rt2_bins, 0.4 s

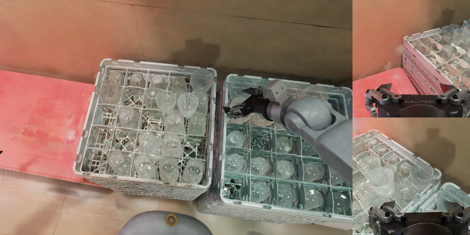R 561 -169 903, 47 48 -74, 72 -69 1, 100. L 297 553 944, 68 -43 -59, -50 -86 5, 101. Camera 168 -29 1667, 36 5 -93, 13 -99 0

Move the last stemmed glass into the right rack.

0 128 224 128 136 120 143 0 128 128 128 128 128 128 0
